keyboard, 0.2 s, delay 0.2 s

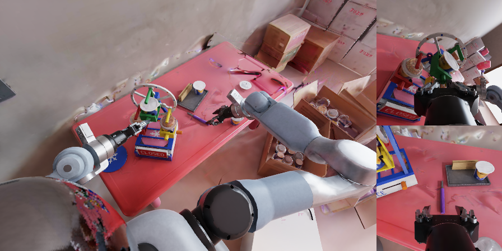R 113 817 585, -51 79 34, 55 0 83, 69. L -158 629 433, 51 41 76, 70 -71 -9, 16. Camera 883, 0 83 55, 100 0 0

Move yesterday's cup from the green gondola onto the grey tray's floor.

R> d1 r4 L> x16
